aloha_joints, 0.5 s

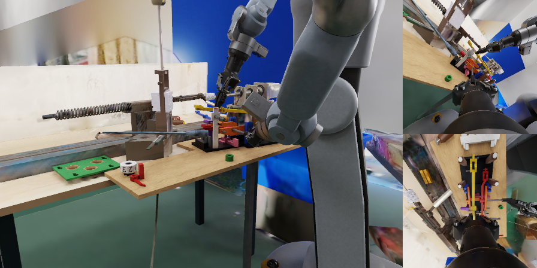R joints 31 57 -91 125 -64 26 -47, 342 -2 140, 29 26 -92, -78 63 -6, 9. L joints 88 -25 17 -113 -71 -19 16, 202 70 80, 53 -78 -35, -40 -59 71, 15. Camera -71 926 307, 44 -86 -25, -89 -45 0
[1.540, -0.433, 0.292, -1.968, -1.232, -0.335, 0.276, 0.14, 0.545, 1.000, -1.594, 2.173, -1.123, 0.461, -0.812, 0.08]

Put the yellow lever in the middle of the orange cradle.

[1.540, -0.433, 0.292, -1.968, -1.232, -0.335, 0.276, 0.00, 0.546, 1.028, -1.630, 2.121, -1.146, 0.478, -0.705, 0.00]
